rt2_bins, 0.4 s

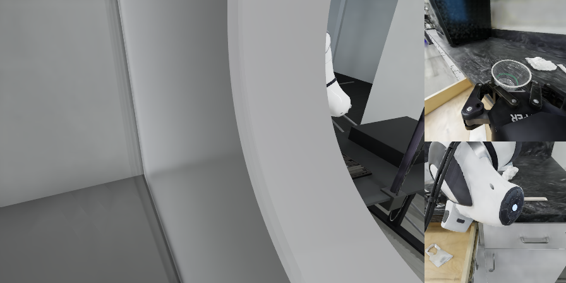R 592 282 49, 64 70 -33, 74 -68 0, 77. Camera 842 876 685, -30 -82 -49, -94 35 0

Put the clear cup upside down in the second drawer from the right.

0 127 129 151 128 128 128 30
